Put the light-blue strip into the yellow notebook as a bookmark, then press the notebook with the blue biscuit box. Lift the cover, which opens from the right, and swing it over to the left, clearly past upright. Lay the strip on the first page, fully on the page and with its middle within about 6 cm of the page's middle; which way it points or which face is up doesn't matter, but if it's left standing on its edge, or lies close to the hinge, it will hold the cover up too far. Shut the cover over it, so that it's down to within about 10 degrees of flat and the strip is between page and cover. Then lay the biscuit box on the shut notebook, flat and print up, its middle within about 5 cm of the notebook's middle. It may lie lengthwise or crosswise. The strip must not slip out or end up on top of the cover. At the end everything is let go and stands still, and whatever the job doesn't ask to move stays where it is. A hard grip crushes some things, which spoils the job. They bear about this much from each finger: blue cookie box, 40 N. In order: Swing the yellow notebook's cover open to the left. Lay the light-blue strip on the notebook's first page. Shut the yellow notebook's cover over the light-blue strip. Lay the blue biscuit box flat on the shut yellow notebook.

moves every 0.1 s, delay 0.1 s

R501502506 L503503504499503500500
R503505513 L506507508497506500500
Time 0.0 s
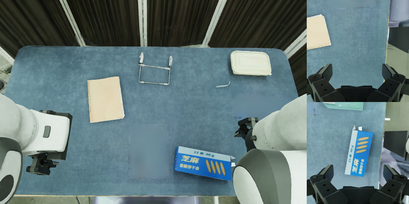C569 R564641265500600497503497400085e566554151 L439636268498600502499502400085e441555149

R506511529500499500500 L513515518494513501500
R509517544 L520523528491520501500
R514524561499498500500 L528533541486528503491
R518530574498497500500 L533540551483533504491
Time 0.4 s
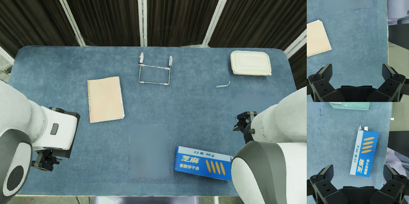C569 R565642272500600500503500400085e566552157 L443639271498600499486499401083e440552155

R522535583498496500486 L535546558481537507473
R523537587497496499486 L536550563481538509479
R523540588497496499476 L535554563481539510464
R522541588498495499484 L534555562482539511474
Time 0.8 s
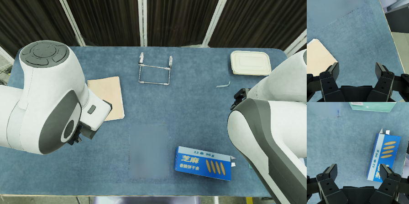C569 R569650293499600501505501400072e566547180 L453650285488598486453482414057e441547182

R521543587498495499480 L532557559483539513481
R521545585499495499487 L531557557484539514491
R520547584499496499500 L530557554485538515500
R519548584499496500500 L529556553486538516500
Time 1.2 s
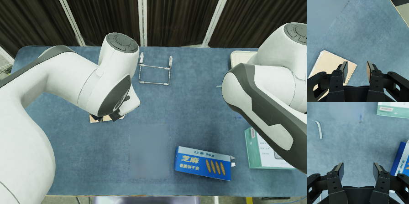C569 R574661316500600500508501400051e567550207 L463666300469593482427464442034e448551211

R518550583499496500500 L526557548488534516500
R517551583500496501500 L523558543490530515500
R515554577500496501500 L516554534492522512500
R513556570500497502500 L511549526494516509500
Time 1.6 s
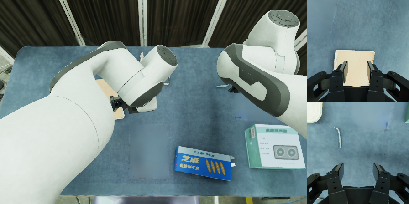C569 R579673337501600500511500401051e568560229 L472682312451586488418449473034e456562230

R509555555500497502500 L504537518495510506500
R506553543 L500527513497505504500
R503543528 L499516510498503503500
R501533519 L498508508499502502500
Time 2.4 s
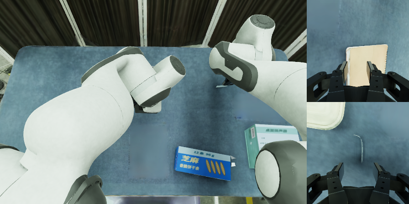C569 R582694353501600500513499401051e570577248 L474694317445583490419444484034e461571240

R499504505 L498504503
R499505504 L499503501
R500505503
R500504502
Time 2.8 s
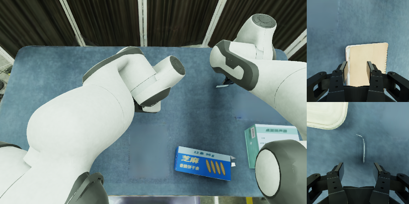C569 R582694354499600500514500401051e570578249 L474696318444582490419443485034e461572241

R499502501
L499498500
L499498500
hold
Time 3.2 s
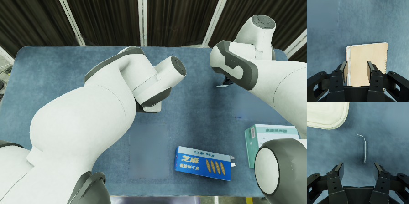C569 R582695355499600500514500401051e570578249 L474695318444582490419443485034e462572241

hold
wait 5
R504506495500500500488 L498511499
R508513491500500500488 L496523499
R512523488500500500478 L493533499
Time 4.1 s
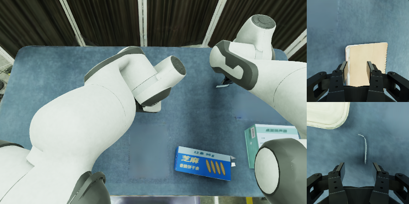C569 R582696355499600500514501401039e571579250 L473696318443582489420442485034e462573242

R514532485500499500487 L492539499
R511535488500499500488 L491533500
R506534492 L489525499
R501526497 L490515500503500498500
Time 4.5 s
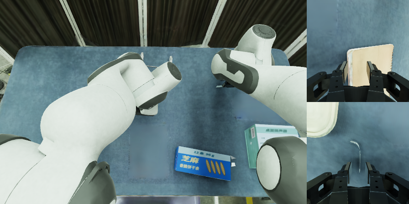C569 R586704351499600500514500401025e572580251 L470705317442581488420441487034e462576244

R499519499 L491508499503499498500
R498511500 L495505499503499498500
R499505501 L497504499503499498500
R499502501501500500475 L498503499503499498500
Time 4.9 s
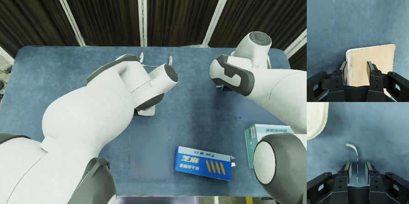C569 R586709351499600500514500401025e572582252 L468706317442581488420441488034e462577245

R499501501500500500475 L498503498503499497500
R499502500500500500478 L498499498503499497500
R499502500500500500487 L498496498503499497500
R499502500 L498490498503499498500
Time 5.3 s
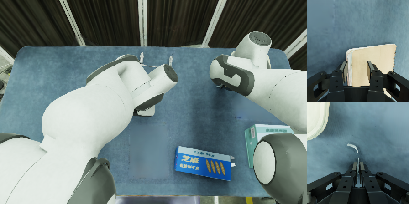C569 R586709351499600500514501401004e572582252 L468706318442581489420441487034e462577245

R499502500 L498485497502499498500
R499492500 L497480497502499497500
R499482500 L495476495502499496500
R499472500 L490470493502499493495
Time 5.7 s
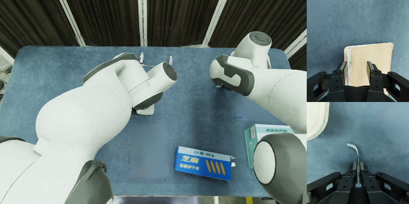C569 R586708351499600501514501401004e572582252 L467702319443582490420442486034e460574243

R499463499 L486465491502500489495
R499468497 L480462488502500486493
R499476494 L476459486502500483500
R499486492 L477463484501499484500
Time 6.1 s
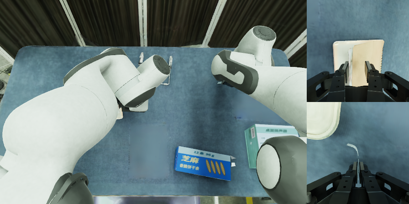C569 R586702353499600503514503401004e572580250 L463694319449586492416448485026e456568238

R499493491 L474466483502500484500
R499496491 L472469482502500484500
R499496491 L473473482502500485500
R499495493 L469477481502500484500
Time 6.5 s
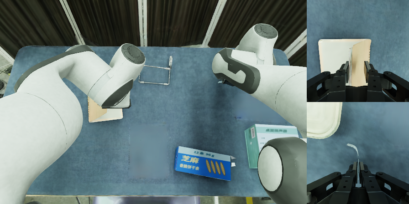C569 R586700352499600502514502401004e572579249 L454684318461592493410460483025e448559228

R500495495 L466479482503500484500
R501495496 L466483483503500485500
R501497497 L462489483504500484500
R501499498 L461494484504500482500
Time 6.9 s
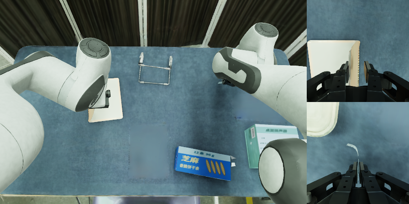C569 R586699351499600500514501401004e572578249 L442678315474596495405473483025e443554219

L463498485504500482500
L464504486505500483506
R502501501 L468508488505500485506
R502501502 L474510489504500487500
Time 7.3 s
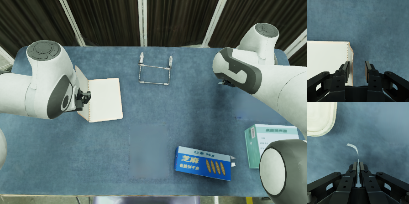C569 R586699351499600500514500401004e572577248 L429678311490599497402490482029e439552214

R501501502 L480510491504500488500
R501501502 L488507494503500491500
L492507497503500493505
L494507498503500494505
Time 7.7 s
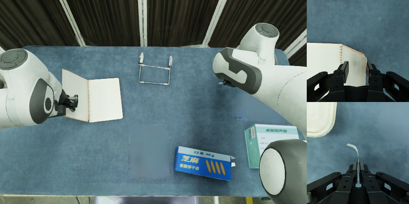C569 R586699350499600500514500401004e572577248 L422680309500600499402500482032e436552214

L494508499503500495500
L493508499503500495500
L492509500503499495500
L492509500502499495500
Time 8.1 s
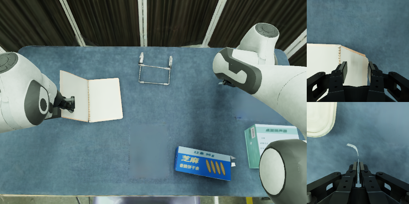C569 R586699350499600500514500401004e572577248 L420682308504600500402504483036e435552214

L492510500502499496500
L494508501502499496500
L497507502502499497500
L499505502502499498500
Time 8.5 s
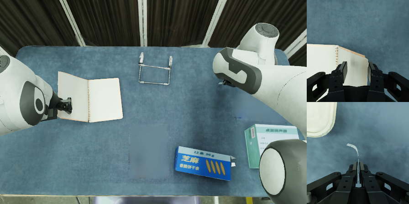C569 R586699350499600500514500401004e572577248 L417683307507600500402507482036e434552214

L500504503
L501503503
L501503503
L500503502
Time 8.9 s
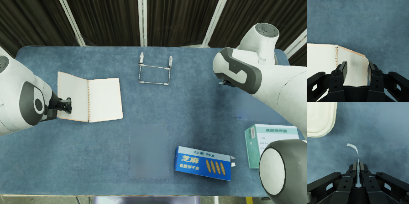C569 R586699351499600500514500401004e572577248 L417684308508600501402508482036e434552215

L500503500
hold
hold
hold
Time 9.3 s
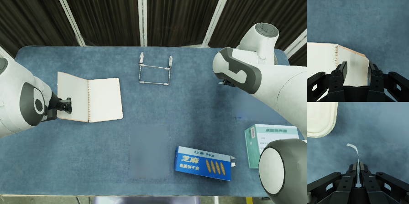C569 R586699351499600500514500401004e572578249 L417685308509600502402509482036e434552215

hold
hold
hold
hold
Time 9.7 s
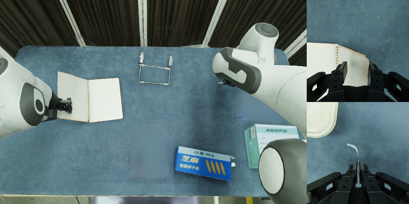C569 R586699351499600501514501401004e571578249 L417685308509600502402509482036e434552215

hold
R491499498501500500496
R483498497502500500496
R462497494504500501496
R444496489505500501496
R428493483507500502496
R420489478508500502496
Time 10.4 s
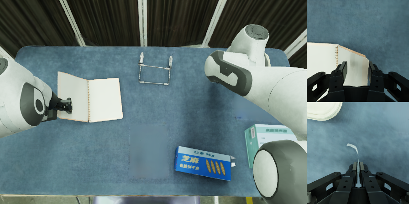C569 R576700353499600505514505401004e568577248 L417685308509600502402509482036e434552215

R418486475508500502496
R420484473508500502496
R423485473508500502496
R425486474508501502496
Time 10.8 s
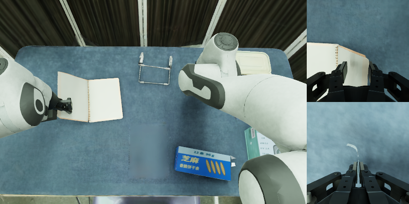C569 R547698350497599516515516402004e558572244 L417685308509600502402509482036e434552215

R427487475508501501496
R427488476508501501496
R428491477508501501496
R429493478508501501496
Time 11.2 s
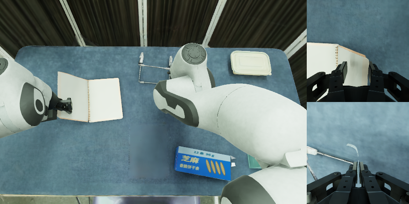C569 R525696346496597524515524404004e550570240 L417685308509600502402509482036e434552215

R431496479508501501496
R432499481508501501496
R432501483509502501496
R431504486509502501496
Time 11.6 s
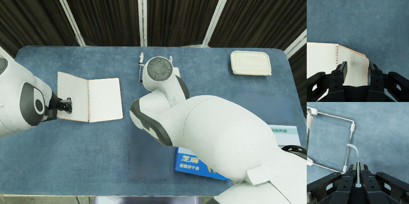C569 R500695341494595532515533407004e540570236 L417684308509600502402509482036e434552215

R430507488509502501496
R428508491509501501496
R427508495509501501496
R427507497509501501496
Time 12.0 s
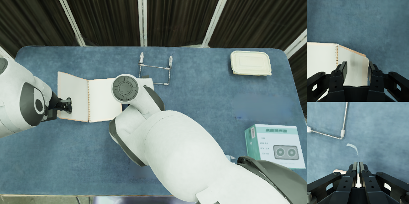C569 R477696335493591540514541410004e527574231 L417684308509600502402509482036e434552215

R435510500509502501496
R443512502508502501496
R463517505506502500496
R479520508505501500496
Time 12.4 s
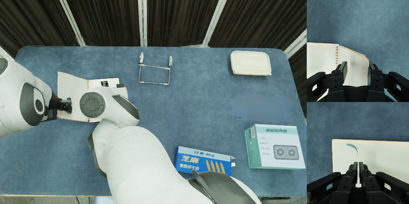C569 R453699331492588547514548413004e514581227 L417684308509600502402509482036e434552215

R494519510503502500496
R502517511
R504512510
R503507508
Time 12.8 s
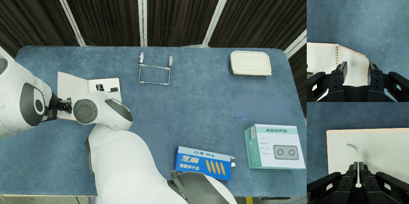C569 R451704332492587549514550414004e509586227 L417684308509600502402509482036e434552215

R502503506
R502501505
R503500504
R503500504
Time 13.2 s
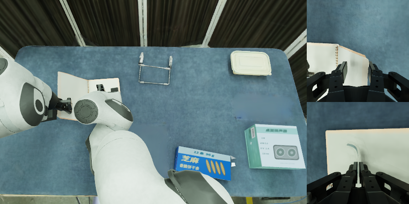C569 R451705333492587550513550415004e509588227 L417684308509600502402509482036e434552215

R503501503500501501514
R502501502500500500507
R502501501500500500505
hold
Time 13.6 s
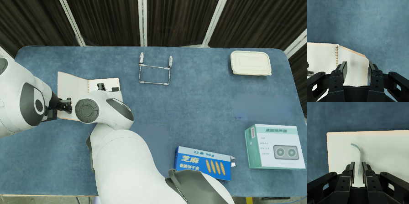C569 R452705334493586550512550415012e509588228 L417684308509600502402509482036e434552215

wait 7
R499499501
hold
R500499497
R501500493
R502499487
R503497482
R504495477
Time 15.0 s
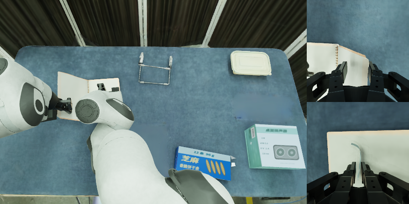C569 R451705333492586550513551415011e509588227 L417684308509600502402509482036e434552215

R506492475
R509485474500501500506
R512479475499501500506
R519463478499501500516
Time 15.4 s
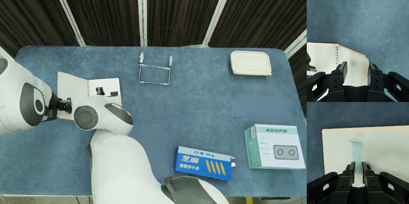C569 R451705329492586551513551415015e508586224 L417684308509600502402509482036e434552215

R525450481499501500512
R528444484499501500514
R529444484498501499506
R525461483497500498505
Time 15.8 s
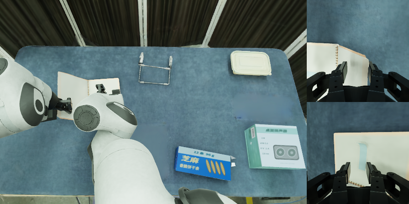C569 R454693328490585553511553416031e512578220 L417684308509600502402509482036e434552215

R519478482496500497500
R514492482496500497500
R511500484497499497500
R509502486497499497500
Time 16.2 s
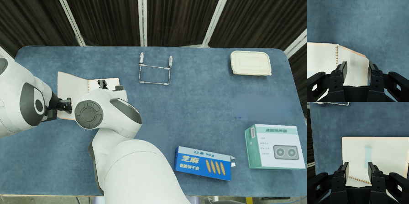C569 R457685327490585552510553416034e517571218 L417684308509600502402509482036e434552215

R508501488497499497500
R507498491498500497500
R505496494
R503495497
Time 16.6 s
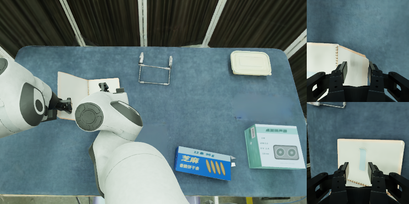C569 R459686324492586550512551415034e518570217 L417684308509600502402509482036e434552215

R501497499
hold
R500502501
R500503501
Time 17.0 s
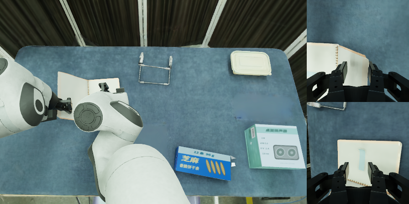C569 R460684323493586550513551415034e518569216 L417684308509600502402509482036e434552215

R499502501
R498502502
R498501502
R498501502
R498501502
R498501502
R506501498499500501500 L507493503500501503500
R514501494 L514487506499502506500
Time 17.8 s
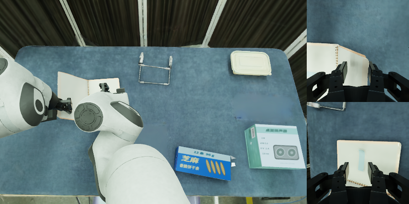C569 R460685323493586550513550415034e519569216 L417684308509600502402509482036e434552215

R534500484496502502500 L531479509498503513489
R551498474494502503500 L546474512497503518489
R566494464492502504500 L559478515497502521490
R574490457491502505500 L564484516497501522500
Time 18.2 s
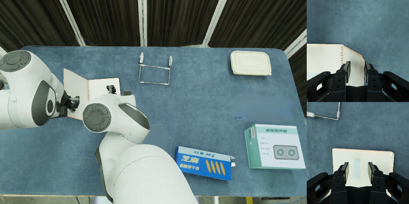C569 R471687320495589546510546412034e524565215 L428678309493600499402493484024e438551213

R578487452491502506500 L563499516497500522500
R578486449491502507500 L560511516497500520500
R577487448491502507504 L555526518497500519500
R575487447491502507500 L553538520497500518500
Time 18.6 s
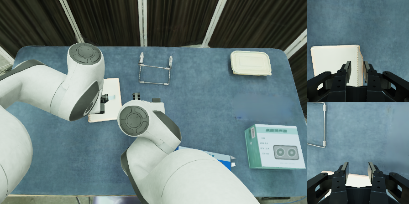C569 R492686311496592539506539408035e536557212 L446676310474596496405473485023e444552215

R573488448491502508512 L546547521497500518505
R572488449492501508509 L542551521497500517505
R572489449492501507511 L534550520497500515505
R572490450493501507505 L528547519497500513500
